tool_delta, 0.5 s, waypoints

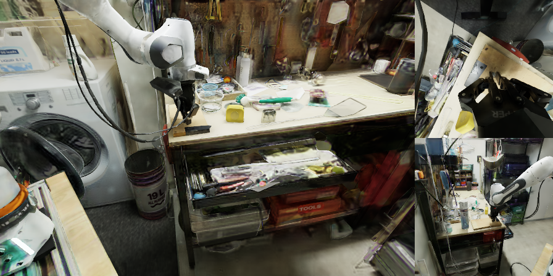R -86 384 706, 0 100 1, -66 -1 75, 17. Camera 413, -1 55 83, 100 2 0

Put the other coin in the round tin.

R368475431500495500483
